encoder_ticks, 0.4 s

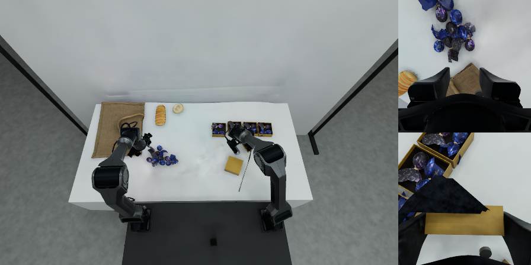R joints 18 124 -78 -38 54 -71, 406 -246 91, 24 -44 -86, -88 -47 0, 85. L joints 1 98 -61 4 51 -51, 327 318 158, 13 3 -99, -77 64 -8, 47. Camera -116 29 1141, 48 0 -88, 0 -100 0
2258,3458,1158,1612,2661,1245,85,2055,3164,1350,2089,2624,1465,47

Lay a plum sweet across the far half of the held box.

2262,3446,1169,1612,2645,1254,83,2055,3164,1350,2089,2624,1465,48
